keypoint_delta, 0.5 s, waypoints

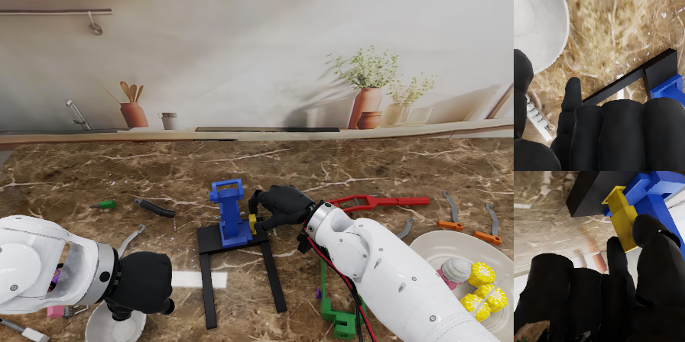R -4 562 381, -89 42 -18, 20 1 -98, 18, tips 8 -134 197, 17 -155 185, -25 -133 94, -8 -135 88, 8 -125 80. L -202 544 190, -29 94 -18, 80 34 49, 39, tips -16 124 202, -3 170 194, -23 131 94, -13 128 84, 4 124 76. Camera 625, 0 73 69, 100 0 0

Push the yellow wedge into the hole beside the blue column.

R500511501504501482497501517t499500500i500500500l500500500 L500500500504501502496498498t501500500i500500500
